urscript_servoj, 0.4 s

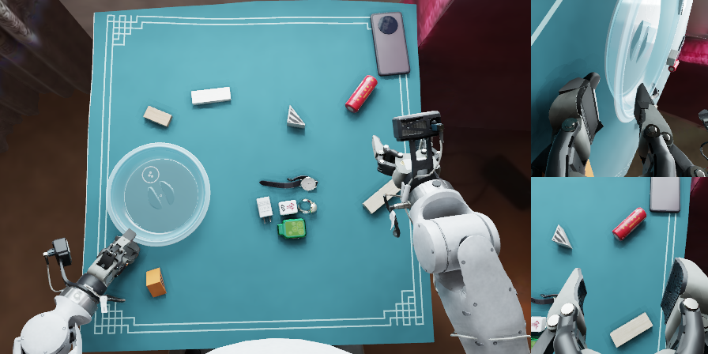R joints -99 -60 84 -126 -66 14 47, 426 -238 212, 80 13 -58, 15 -99 -2, 75. L joints 117 -82 -110 -88 2 -14 -46, 251 303 37, 75 -43 -50, 43 -26 86, 30. Camera 237 11 992, 15 -1 -99, -2 -100 0
servoj([-1.7290, -1.0466, 1.4747, -2.1915, -1.1503, 0.2369, 0.8191]) # right
rq_move(96) # right
servoj([2.0505, -1.4393, -1.9223, -1.5394, 0.0384, -0.2512, -0.7988]) # left
rq_move(191) # left

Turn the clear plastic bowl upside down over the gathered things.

rq_move(95) # right
servoj([2.0477, -1.4433, -1.9172, -1.5376, 0.0409, -0.2472, -0.7958]) # left
rq_move(192) # left
